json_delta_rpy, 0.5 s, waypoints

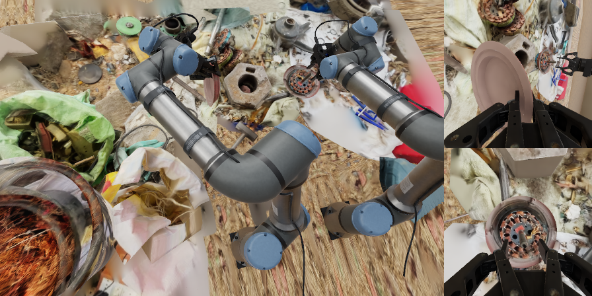R 655 -249 101, 6 18 -98, 100 0 6, 55. L 653 214 213, -4 -71 -70, -1 -70 72, 17. Camera 143 426 1051, 25 -18 -95, -24 -96 12

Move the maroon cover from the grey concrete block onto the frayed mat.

{"right": {"position": {"x": 1.4, "y": 6.5, "z": -32.5}, "rotation": {"roll": 0.1, "pitch": 0.3, "yaw": 0.0}}, "left": {"position": {"x": -23.7, "y": 100.9, "z": -59.7}, "rotation": {"roll": 42.9, "pitch": 0.2, "yaw": -0.2}, "grip": 0.00}}
